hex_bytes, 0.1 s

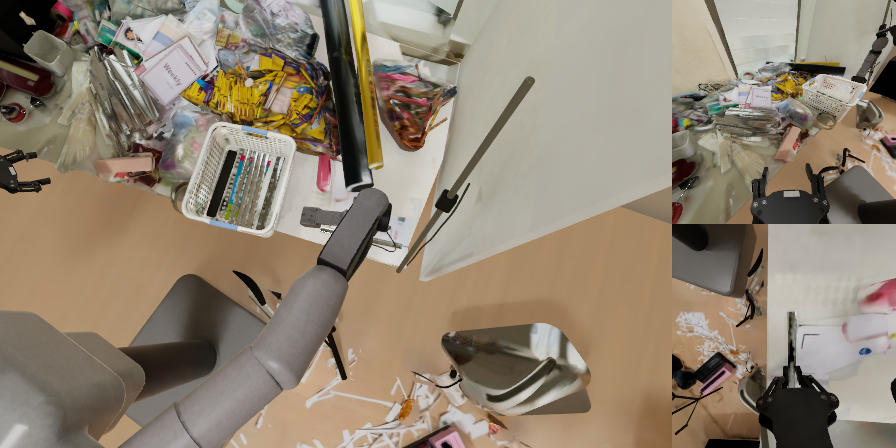R 55 1052 218, 0 100 3, 22 -3 98, 14. L -693 914 351, 69 57 45, 55 -1 -84, 70. Camera 1064, 0 97 23, 100 1 0

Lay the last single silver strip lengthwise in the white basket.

7F48097F17F27F17FAFFF800800800800800800000
